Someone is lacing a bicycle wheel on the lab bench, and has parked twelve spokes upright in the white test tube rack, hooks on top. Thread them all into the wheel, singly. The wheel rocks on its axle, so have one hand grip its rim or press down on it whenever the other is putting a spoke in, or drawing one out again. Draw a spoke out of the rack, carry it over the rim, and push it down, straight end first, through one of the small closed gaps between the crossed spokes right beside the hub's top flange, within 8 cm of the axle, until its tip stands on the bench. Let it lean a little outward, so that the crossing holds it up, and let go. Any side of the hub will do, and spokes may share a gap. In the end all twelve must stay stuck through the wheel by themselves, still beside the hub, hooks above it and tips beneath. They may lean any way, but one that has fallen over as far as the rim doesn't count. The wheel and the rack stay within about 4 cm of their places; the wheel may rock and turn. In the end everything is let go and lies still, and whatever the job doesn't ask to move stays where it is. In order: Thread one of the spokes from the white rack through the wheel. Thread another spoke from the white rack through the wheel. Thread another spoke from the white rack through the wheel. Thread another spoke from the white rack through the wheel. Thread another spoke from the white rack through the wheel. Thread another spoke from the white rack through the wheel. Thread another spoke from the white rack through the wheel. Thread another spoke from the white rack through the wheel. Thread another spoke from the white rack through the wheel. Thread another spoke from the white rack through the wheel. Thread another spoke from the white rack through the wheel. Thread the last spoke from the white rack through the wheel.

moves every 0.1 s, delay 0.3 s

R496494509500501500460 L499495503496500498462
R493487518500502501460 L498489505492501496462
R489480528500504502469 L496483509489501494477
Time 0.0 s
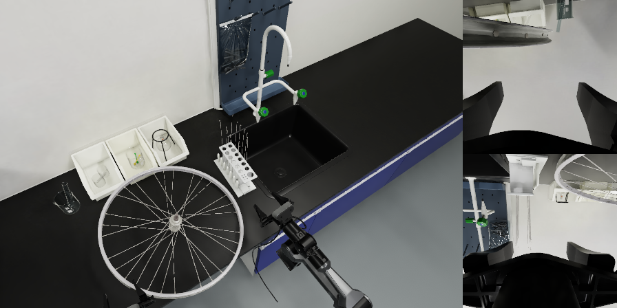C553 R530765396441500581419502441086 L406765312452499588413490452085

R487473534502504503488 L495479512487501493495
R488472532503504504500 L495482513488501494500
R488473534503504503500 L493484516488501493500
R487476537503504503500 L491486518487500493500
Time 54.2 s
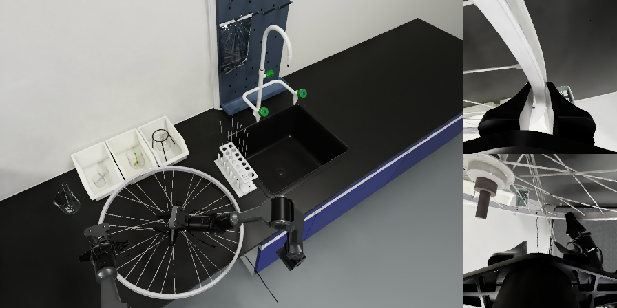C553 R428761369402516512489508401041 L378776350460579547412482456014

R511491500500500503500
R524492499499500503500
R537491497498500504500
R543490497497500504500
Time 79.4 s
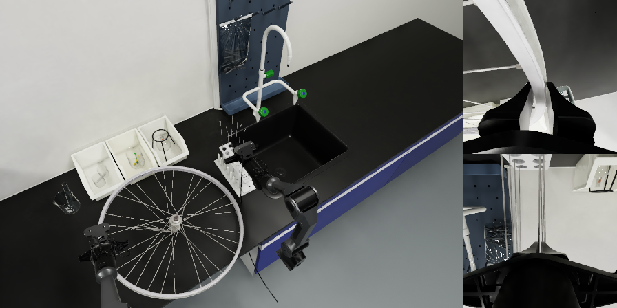C553 R499750459451501587413499451003 L378776350460579547412482456014

R497451490501498500500
R492462484501496500500
R485472476500494500500
R478477470500491500500
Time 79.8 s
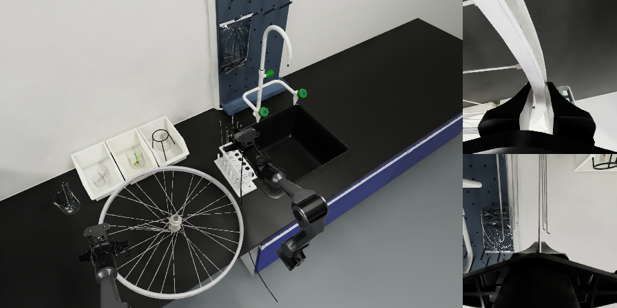C553 R499728459450499587413499450003 L378776350460579547412482456014

R476478468500491500500
R475483467500490500500
R473488466500490500500
R473492466500489500500
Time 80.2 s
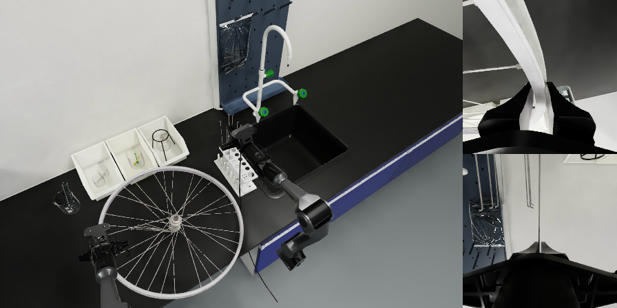C553 R494721452444499583417500444003 L378776350460579547412482456014

R472494466500489500500
R471496466500489501500
R471497467500489501500
R472498467500489501500
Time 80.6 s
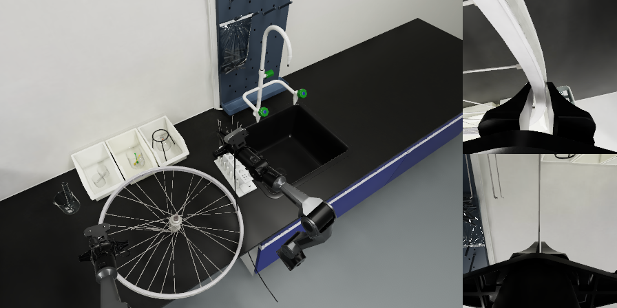C553 R483717440433500575425499433003 L378776350460579547412482456014

R472499467500489501500
R472500466500489500500
R471501466500489500500
R471501467500489500500
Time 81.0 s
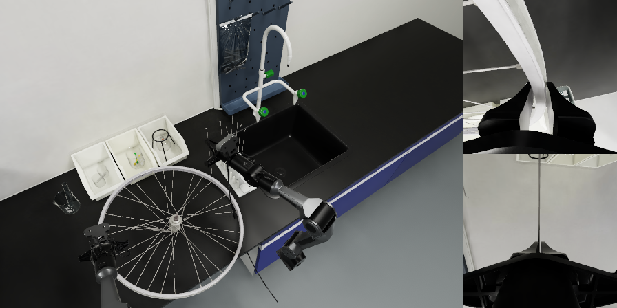C553 R474717430425500567433499425003 L378776350460579547412482456014

R471501468500489501500
R469502469499490501500
R468503468500490500500
R469502469500490501500
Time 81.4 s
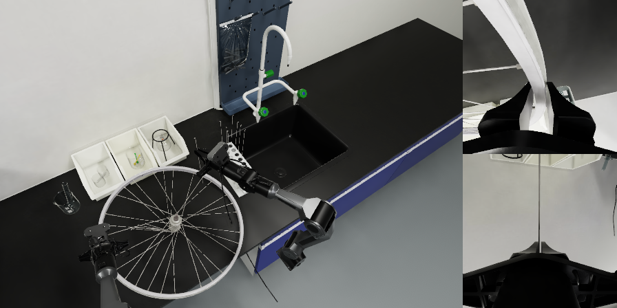C553 R465717418417500556444499417003 L378776350460579547412482456014

R470501469500490501500
R470500469500490501500
R470499468500490501500
R470499468500490502500
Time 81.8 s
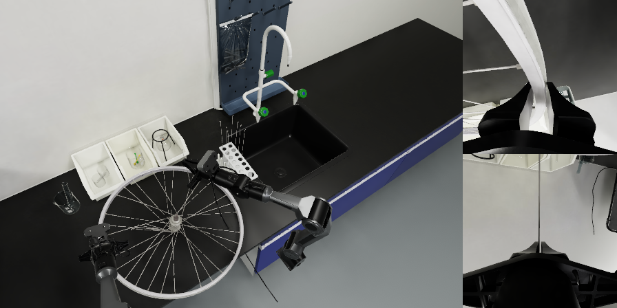C553 R454719407411501545455498411003 L378776350460579547412482456014

R471499469500491502500
R474498472500492502500
R481497478500494502500
R485496483500495502500
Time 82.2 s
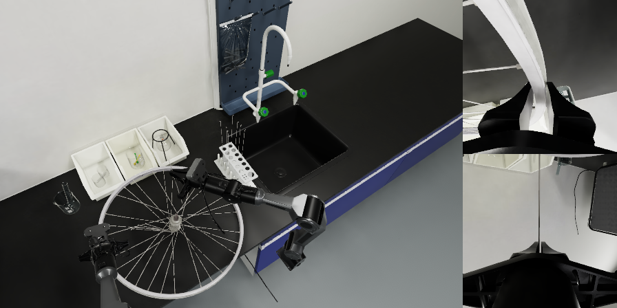C553 R444720396406502535465498406003 L378776350460579547412482456014

R488495486500496502500
R489494488500497502500
R491495489500497502500
R493495491500498502500
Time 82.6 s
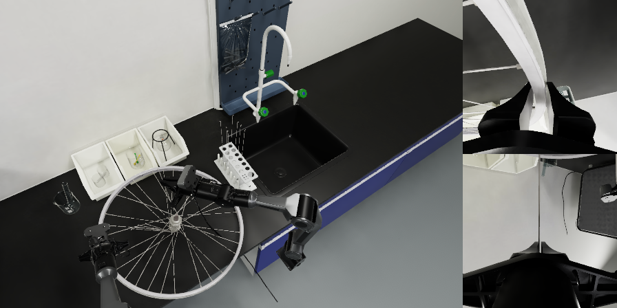C553 R437721388404502528472498404003 L378776350460579547412482456014

R495495492500498502500
R495495492
R495495493500498502500
R495494494
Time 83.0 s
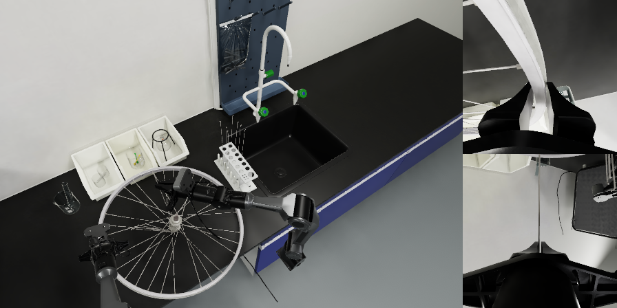C553 R434721385403502525475497403003 L378776350460579547412482456014

R498493496
R500493497
R501494499
R501494499
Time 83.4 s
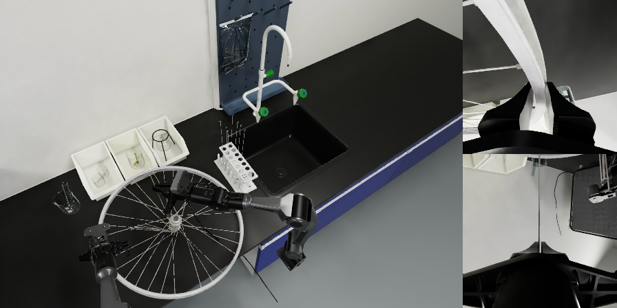C553 R432721383403503523477497403003 L378776350460579547412482456014

R501494499
R501494500
R501494500
R501495500
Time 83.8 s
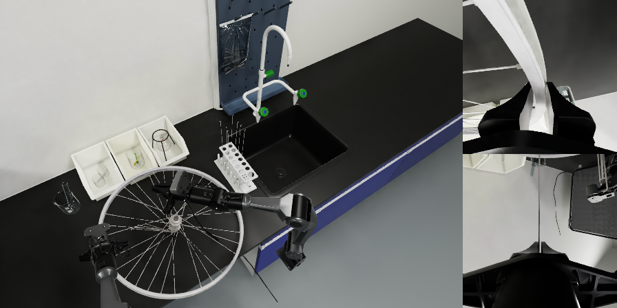C553 R432721382403503523477497403003 L378776350460579547412482456014

R501496500
R501497500
R501498500
R501498500
